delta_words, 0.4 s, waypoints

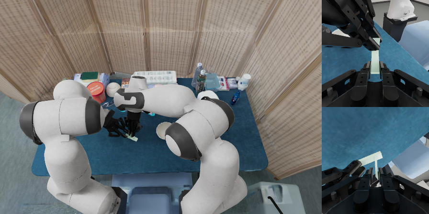R -155 975 425, -16 84 -52, 73 -26 -63, 14. L -197 1014 438, 75 57 -33, -41 0 -91, 18. Camera 1122, 1 85 52, 100 -1 0

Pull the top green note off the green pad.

R right 3 up 1 tipaway 0 close 14 L right 0 tipaway 0 close 17
